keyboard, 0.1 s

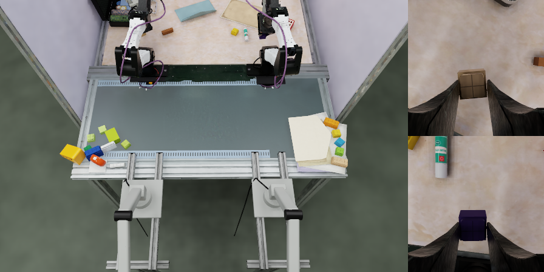R 294 1212 1203, -10 82 56, 99 4 12, 32. L -328 1214 1223, -34 72 61, 87 -1 50, 33. Camera 1318, 0 89 45, 100 1 0

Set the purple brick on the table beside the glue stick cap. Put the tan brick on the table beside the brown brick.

R> a19 f5 s3 i2 q7 x12 L> d26 f5 w2 i3 e5 l2 x13
